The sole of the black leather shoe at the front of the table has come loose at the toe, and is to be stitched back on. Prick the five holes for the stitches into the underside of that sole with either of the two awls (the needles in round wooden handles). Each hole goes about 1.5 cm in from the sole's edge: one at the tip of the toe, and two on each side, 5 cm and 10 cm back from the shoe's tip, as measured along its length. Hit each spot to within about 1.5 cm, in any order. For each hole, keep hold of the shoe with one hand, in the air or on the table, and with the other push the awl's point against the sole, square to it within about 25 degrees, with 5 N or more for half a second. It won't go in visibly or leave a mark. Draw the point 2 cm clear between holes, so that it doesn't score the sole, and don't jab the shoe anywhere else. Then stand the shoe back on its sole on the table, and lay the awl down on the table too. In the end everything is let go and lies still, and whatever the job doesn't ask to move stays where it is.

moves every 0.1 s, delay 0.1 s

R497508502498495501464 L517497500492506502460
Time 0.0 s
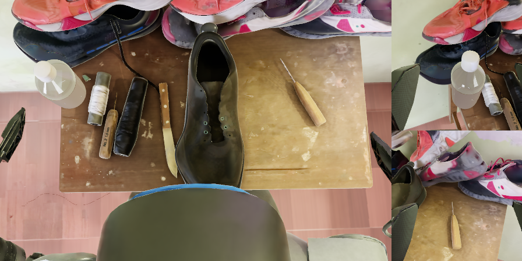C580 R571636277458528586591506542082e560642212 L432639285529528591596495471082e446648221

R494516504496490501464 L533495499484512503460
R491527506494483502477 L555494498476519505472
R489532507493480502495e518490503 L567496497471522504492
R487539508491477502500e521489508 L576501497474522504500
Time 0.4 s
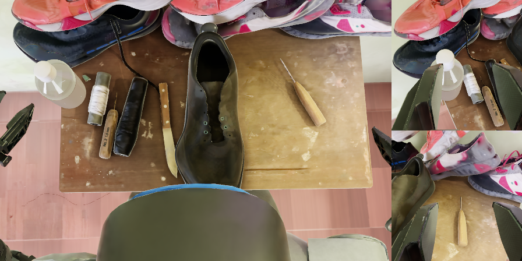C580 R569640279450530581586509550047e561642213 L441637285538543582592495460042e440643222

R484541508491476503500 L579509495476519503500e464438521
R484543510492478503500 L588516492483515499500e475447513
R485546509492480501500 L600515493490513497500e481448523
R486547509494487499500e507500521 L604520498495501490500
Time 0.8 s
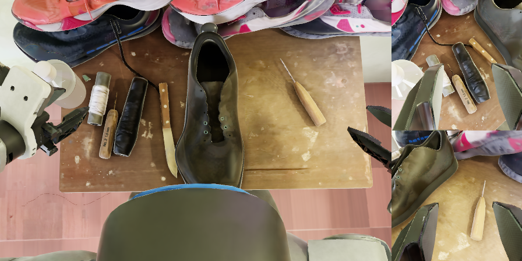C580 R563656283427536558567519572047e568640219 L465640286548565558579496439041e429628230

R488546510496494497500e503501516 L591529502494488487500
R490541512501504495500 L573535513492477489500e541545560
R490534515505511494500 L562537520489473493500
R493527513507516492500 L549534529486466496500
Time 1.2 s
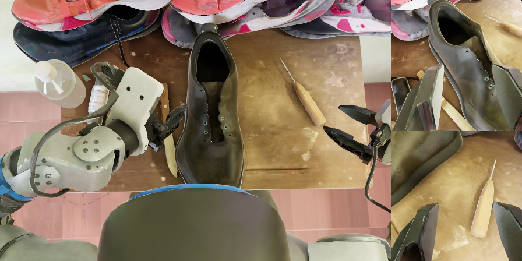C580 R560670286425541552563521574047e568641225 L494646288552560560581486444041e432629245

R497519512507518491500 L539528537486462498500
R499512511508516492500e483506487 L528523538487465499500
R499507510508515493500 L520521536489469499500
R499505508507512494500 L512519531494477499500
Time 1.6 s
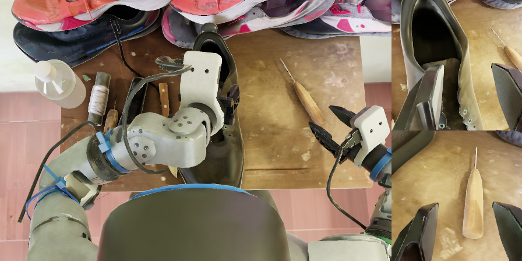C580 R558680289443543570580510559047e560645220 L514659297530572563595473485041e459642258

R497503507506510495500 L509516527497484499500
R500500506504506496500 L503507519501491500500
R499498503503502498500 L502499512502496499500
R499497502 L499497506502498500500
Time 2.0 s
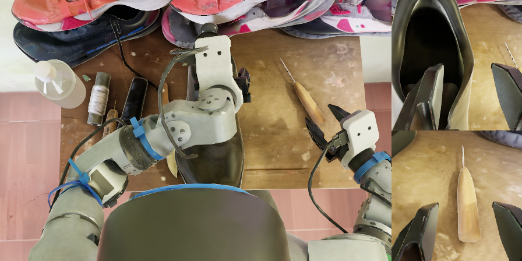C580 R557683291454542578587504550047e556646218 L516665304519575563596473503041e467643259

R498497502 L500496505
R498498501 L499496505
R498498501 L499496505
R499498501 L499496504
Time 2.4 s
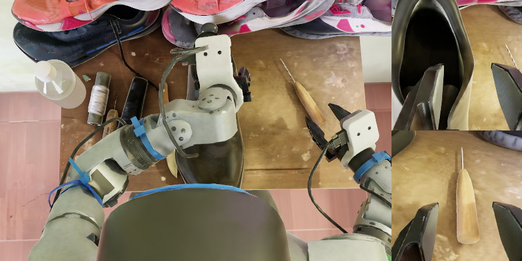C580 R557682291454542578587502550047e556646218 L517665304519575563596473503041e468643259

R499498501 L499496504
L500496505
L500496505
L499496504
L499496504
L500496504
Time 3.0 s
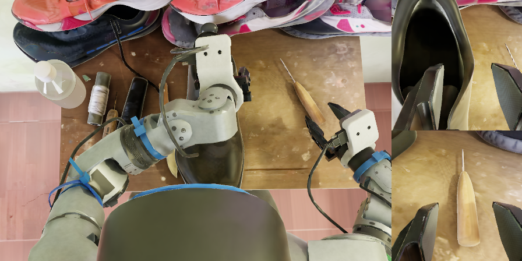C580 R557682291454541579587502550047e556646219 L517665304519575563596473503041e468642260

R498504504 L501503508498499504500
R496507509499501500500 L501509513494499509500
R494511513 L502516516492499511500
R494513513499502500500 L502520517493500510500
R495515510 L501520515496500505500
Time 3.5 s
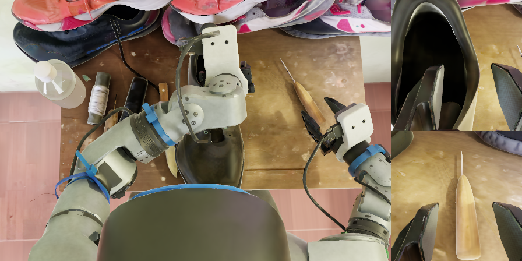C580 R556683295455541579587502549047e555647221 L517669308510581558598483506041e472640263

R496515508 L502517513
R497513505 L501511510e508502498
R497511504 L502509507e508503496
R498507502500500500460 L501505506502501501460
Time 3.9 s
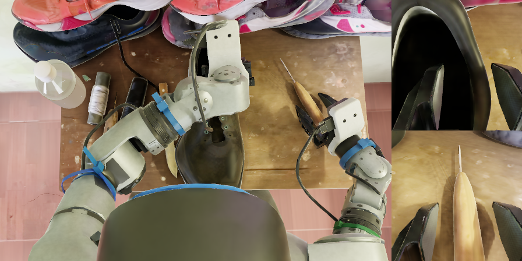C580 R555688298456541579588502548047e555648225 L517674311508583555599486506041e475638264

R498503501500499500460 L499505505501500500460
R499501500500499500467 L497503501501500500474
R499500501500499500481 L493504501501499502483
R499500501500500500481 L493503501501499502483
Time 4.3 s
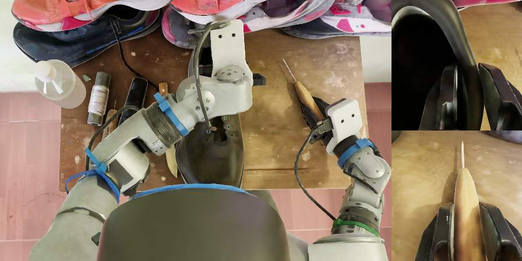C580 R554689298456542579588502548020e555648226 L519674311511583555599484504019e476638263

R499500501500500499481 L493504502501498503483
L494504502500498503490
L494504502500498503490
L494504501
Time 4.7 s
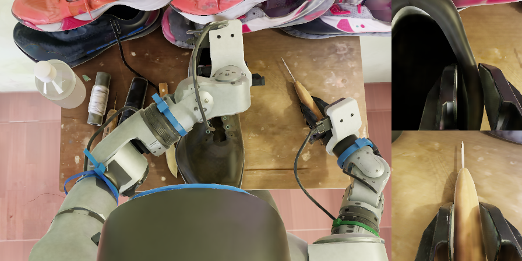C580 R554689298456542579588502548020e555648226 L519674311512582555598483504019e475639263

L494503501
L494503502
L494503502
L494504501
L494504501
R500490499500499500490 L495491502
R500480498500498500490 L496479502501499501490
R500471494499492500490 L492470500500498492490
R500466491499487500490 L495459501502499481484
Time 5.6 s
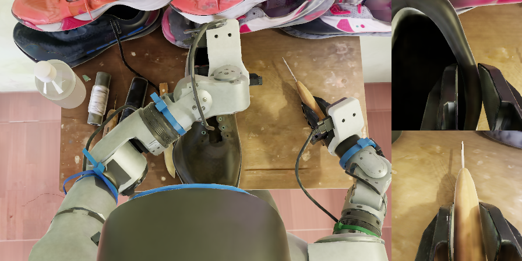C580 R554687297456543579588501548020e555648224 L517674311508583554599486506017e475638263

R502467485499481500490 L497456501504500467484
R501469480498477500490 L494460500504500461484e478519478
R504469478498475500490 L490463500505499457490e480522471
R503469477498474500490 L489462503506499455490
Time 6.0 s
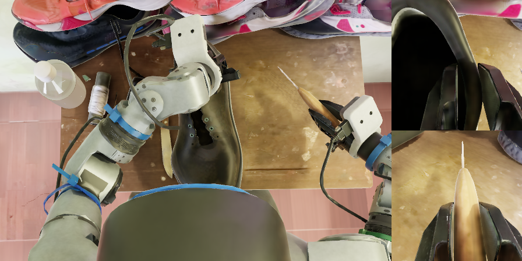C580 R554675291438546563572502569020e563644222 L511665309534578553588454511017e464643258

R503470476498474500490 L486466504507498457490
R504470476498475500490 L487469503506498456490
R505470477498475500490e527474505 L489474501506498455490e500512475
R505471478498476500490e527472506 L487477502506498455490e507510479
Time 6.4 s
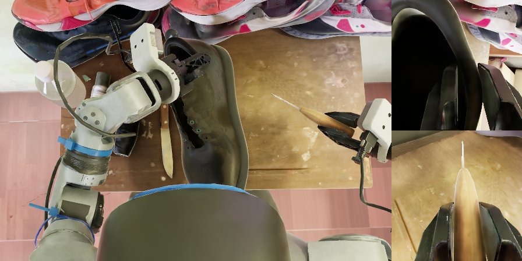C580 R554667283423548541549505587020e570639223 L506661308561557555560421514017e458649247

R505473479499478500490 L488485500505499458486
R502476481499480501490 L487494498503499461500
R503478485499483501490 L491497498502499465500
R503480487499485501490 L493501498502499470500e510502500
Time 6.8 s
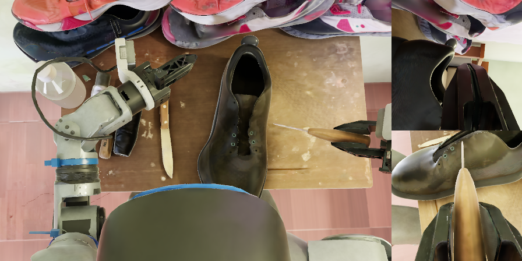C580 R556658275415552513519508598020e580627225 L502656307579512560506401512000e460652240

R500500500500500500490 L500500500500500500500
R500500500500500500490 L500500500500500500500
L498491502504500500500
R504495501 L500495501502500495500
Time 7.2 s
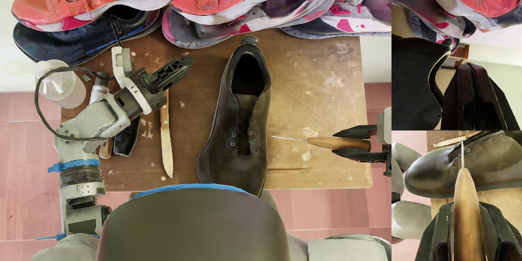C580 R555657272414551505512510599020e583621226 L501657307579503561494401513000e462653239

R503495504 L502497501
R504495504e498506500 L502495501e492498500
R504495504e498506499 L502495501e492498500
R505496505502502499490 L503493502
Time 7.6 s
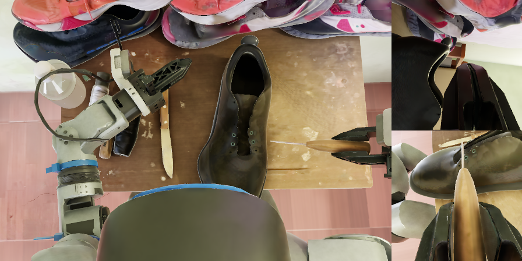C580 R555657271414551503510511599020e583621227 L500658307580503560493401513000e462653239

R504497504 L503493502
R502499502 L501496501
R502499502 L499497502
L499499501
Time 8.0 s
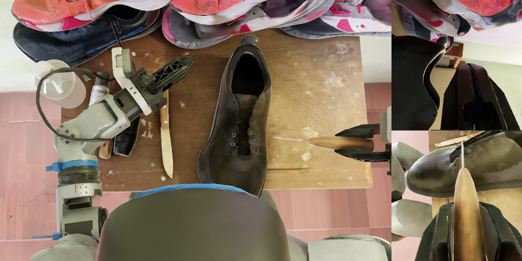C580 R556656272414552505511509599020e583622227 L501656307580501560492401512000e461652239

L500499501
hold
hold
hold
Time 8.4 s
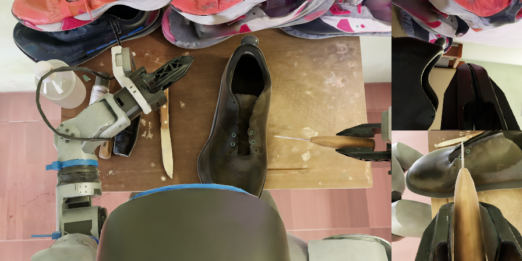C580 R556656272414551505512509599020e583622227 L501656307580500561491401511000e460652240

hold
R504500500 L504504499503503509540
R508499500 L507507498506505518540
R512498500 L511512497509508530529
R513498501 L513513496511509535509
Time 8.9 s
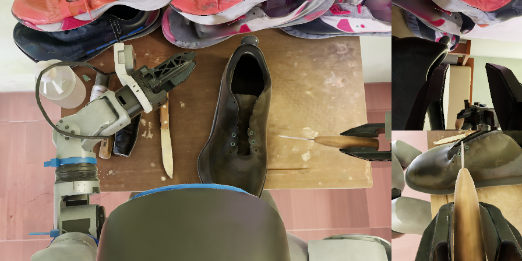C580 R558656272415552505512510599020e584620228 L503657307582507557504400507035e460652241

R514498501 L511511495513509538500e504498509
R514499500 L510510494514509539500e506498509
R513499500 L505504492515509539500
R512499500 L500500490516508539500
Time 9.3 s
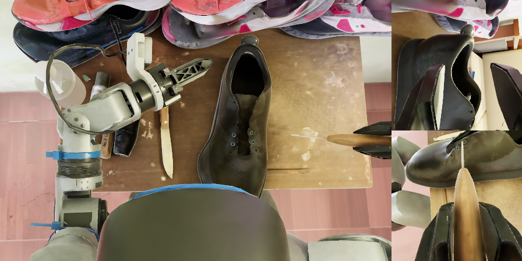C580 R563655273415552505511509599020e585615232 L507659305579533552545411489040e460651243

R511500498 L495492487518507538500
R512500498 L491487486520505538500
R511502497 L492479483521504536500
R512503497 L493475481521503535500
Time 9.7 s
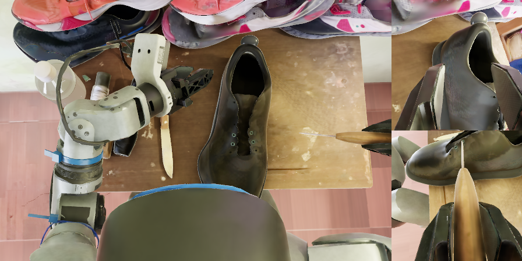C580 R565654274414551505510508599020e586609238 L505656301562554557577445468040e459649247

R510504495 L510480482514500533500
R508504495 L526489484506496531500e504475541
R507502496 L546506491494490521500e511462553
R506500498 L554526495484485514500
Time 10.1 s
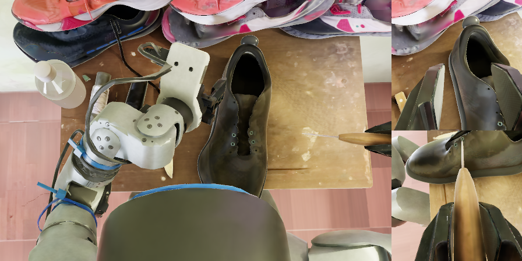C580 R567655273414551505511509599020e585608241 L508647297543560567589481459040e461646254

R505500499 L553538499479484506500
R503500500 L542536505482484503500
R502501500 L526530511488487501500e537504495
L518520516494490500500e528504493
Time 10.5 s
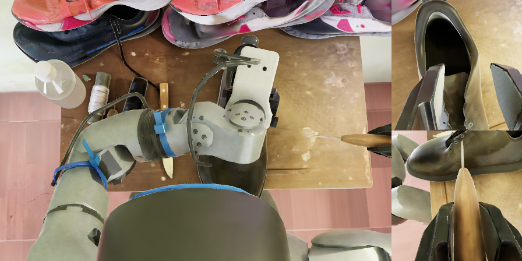C580 R568655273415552506512509599020e585607241 L528657295525578557596487476040e473634267

L506510516499493500500
L501503511501497501500
L498499507
L499498506
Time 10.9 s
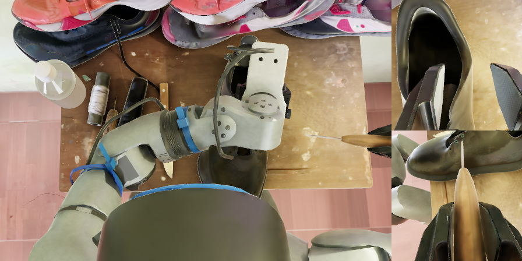C580 R568655273415552506512509599020e585607241 L531662298521581555597486483040e479635266

L499497505
L499497505
L500497504
L500499502
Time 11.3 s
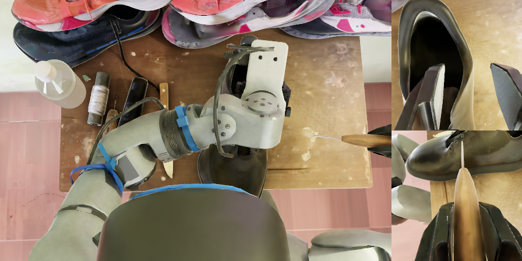C580 R568655273415552506512509599020e585607241 L531661298521580556598486483040e479635266

hold
hold
hold
hold
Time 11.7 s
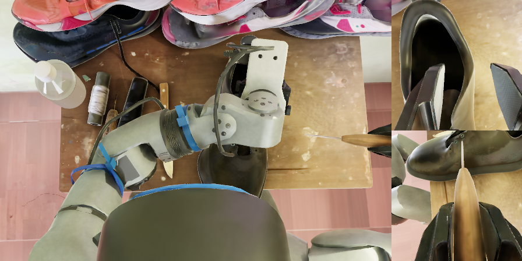C580 R568655273415552506512509599020e585607241 L531661299521580556598486483040e479635265

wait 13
R500500500500500500490 L501508504498498500500
L502517507497496500500
L502526512495494501500
L502530514495493501500
L502529514496494501500e514503493
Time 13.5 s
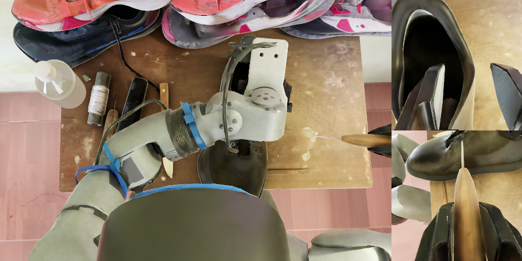C580 R568655273415552506512509599020e585607241 L533667301519583553598486487040e481635265

L500525513498495501500e513503493
L498519510
L495517508
L498510504501500501461
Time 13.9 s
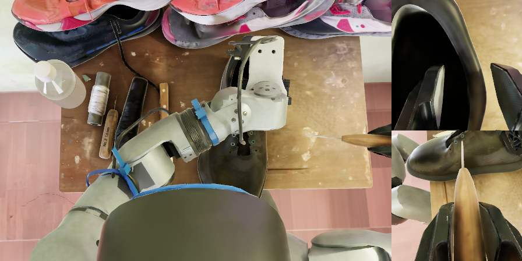C580 R568655273415552506512509599020e585607241 L534675304516584552599486492040e485636263

L496509504500499501461
L493507502500499501475
L493507502500499501483
L494506501500499500483
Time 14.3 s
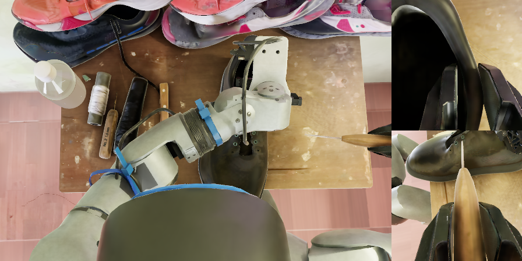C580 R568655273415552506512509599020e585607241 L535674304517584552599485491018e486635263

L493507501500499501483
L493507501
L493507501
L494507501
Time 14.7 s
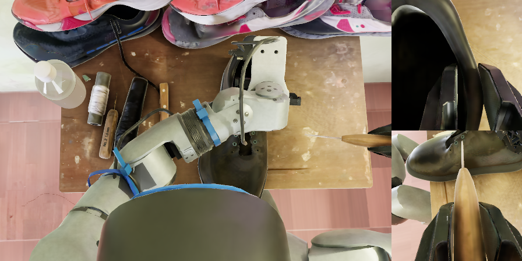C580 R568655273415552506512509599020e585607241 L535674304518584552598484491018e485636263

L494507501
L493508502
L493508502
L493507502
L494507501
L494496502
L493486503
L488475503499498494490
L488466504499498485490
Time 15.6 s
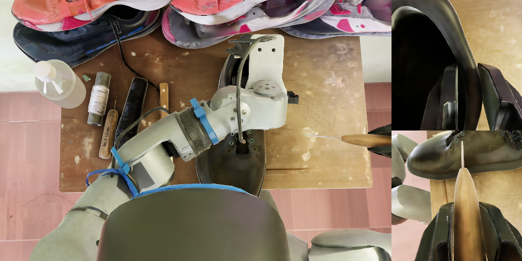C580 R568655273415552506512509599020e585607241 L532673305516584552599486493017e483636263

L487463502499498473490
L484466501499498468490e470522484
L481468501499498464490e471525477
L481467503501498462490
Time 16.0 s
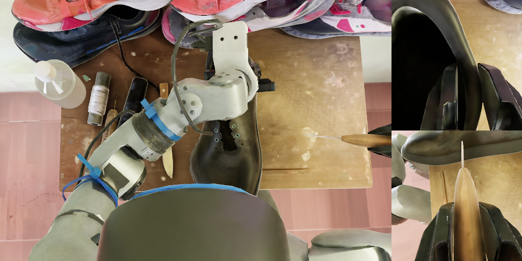C580 R568655273415552506512509599020e585607241 L525666306531580551594465499017e474640262

L476470506502496463490
L479473502501497462490
L485476500501499466490e490512477
L485479501502499470490e497510480
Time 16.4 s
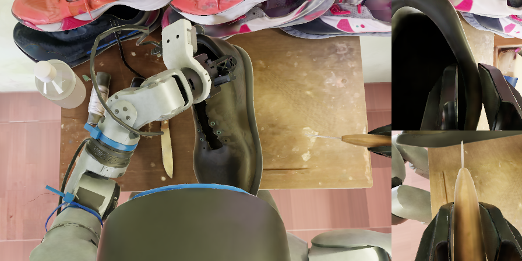C580 R568655273415552506512509599020e585607241 L515659307560560553567426506017e464648251

L490482501502500475490
L490488501501500481490
L497491499501501487490
L502491498501502492490e504502497
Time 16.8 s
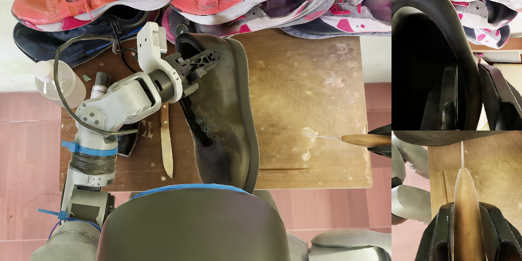C580 R568655273415552506512509599020e585607241 L511656308571544555548413508017e462650246

L504492498501502495490e505501499
L504494498501502497490
L503496498
L503497498
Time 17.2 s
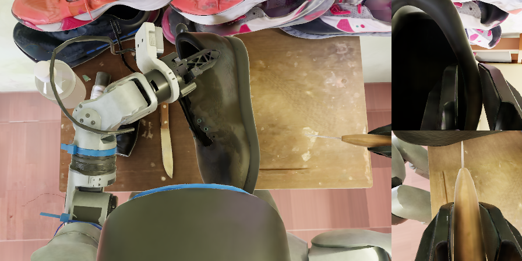C580 R568655273415552506512509599020e585607241 L510654308574539555543410507017e464651245

L504496498
L504496498
L503496499
L502497500
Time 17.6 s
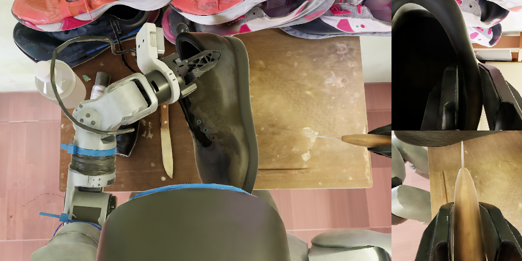C580 R568655273415552506512509599020e585607241 L511654307574539554543410507017e463651245

L501498500
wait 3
R495500499500499501490 L495498500500499493490
R491499498501498502490 L490498500499498486490
R486499496501497503490 L484500500498497477490
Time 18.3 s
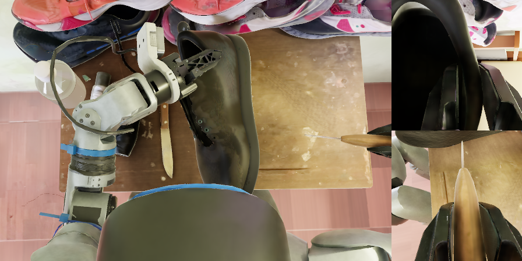C580 R567654273415552505512509599020e585607241 L511653307577534554538407505017e463651245

R484500493500497503490 L479504501497496473490e504505487
R483501493500497503490 L480504500497496471490e507505490
R483501493500496503490 L480506500497496472490
R485501494500496503490 L483511498497497477490
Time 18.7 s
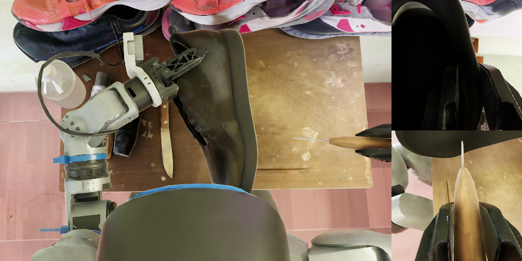C580 R562654272413549504509508599020e586605240 L505652307581509557505400508017e464652242

R487500494500497503490 L487510498497497479490
R489501495500497502490 L491510497498498484490e506501500
R490501495500497502490 L493510497498499487490e507501501
R494501496 L495509497498499493490
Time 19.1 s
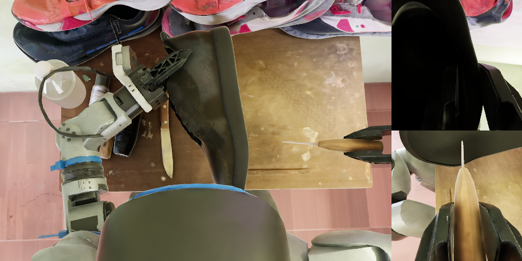C580 R558654271411546502506507600020e586605240 L501653308579490561480402509017e464652241

R496500497 L498506497498501498490
R498501498 L500503498
R499501498 L502504497
R499501498 L502503497
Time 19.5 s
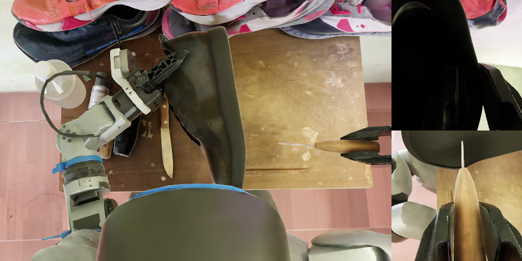C580 R557653270411545501505507600020e586604240 L500654308578487561476403510017e465652241

R499501498 L501503498
R499501498 L501503498
L501503498
hold
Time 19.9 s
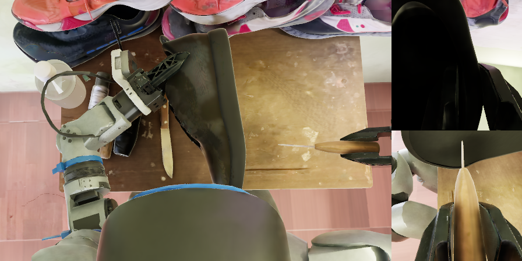C580 R557654270411545501504507600020e586604240 L500655307578487561476404511017e465652241

hold
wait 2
R489502503
R478503506
R473503504
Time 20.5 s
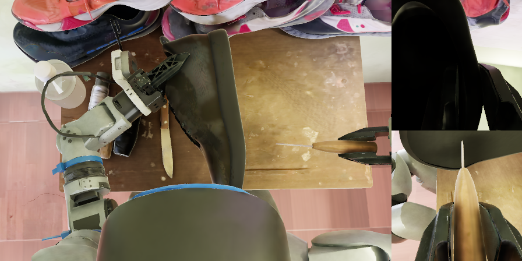C580 R555654271411545501504507600020e586604240 L500655307578487561476404511017e465653241

R475502500
R478501498
R480500498
R481499499
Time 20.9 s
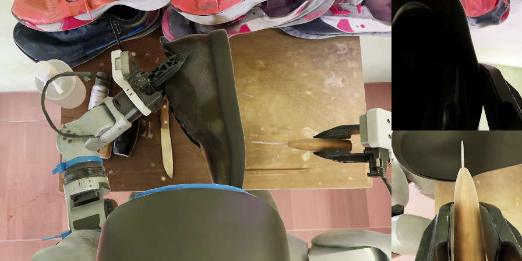C580 R547655271411545501504507600020e585603241 L500655307578487561476404511017e465653241

R481499499
R486499499
R488498499 L502498500
R491496501 L503497500
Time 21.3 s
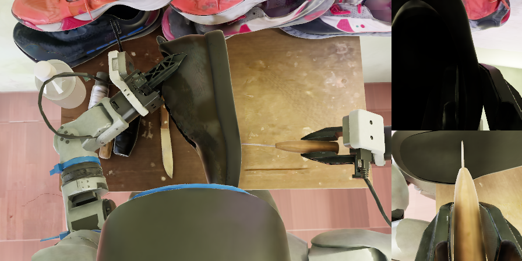C580 R542656271412548501506509599020e585601241 L499656307578489562477403511017e464652241

R493496501 L504498500
R493495501501499503490 L504497500
R493495501502499503490 L504497500
R493495501502499503490 L504497500
R493495501502499503490 L504497500
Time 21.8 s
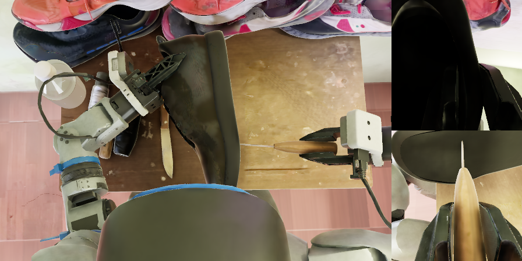C580 R542656270412548501506509599020e585601241 L499656307578489562478403511017e464652241

R494495501502499503490 L504497500
R494495501502499503490 L504497500
R507495502502499503490 L504497500
R520495503502499503490 L504497500
R530494506 L503497500
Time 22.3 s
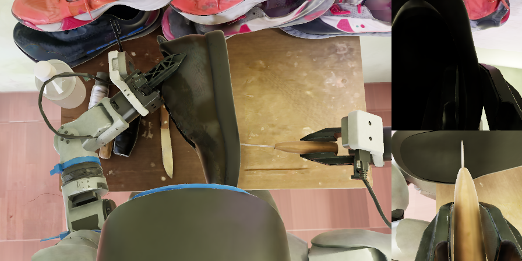C580 R543656270412547500505508600020e585601241 L499655307578488561476403511017e464653241

R533495507
R521493507 L499499501
R509492506 L499498501
R492493503 L499498501
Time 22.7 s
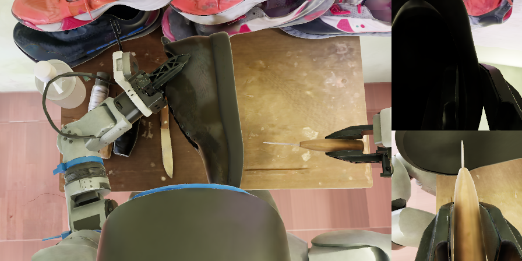C580 R551654271411546501505508600020e585603240 L501656307579488560476404512017e465653241

R482494501 L499498501
R477497499 L499498501
R478499498
R480498499
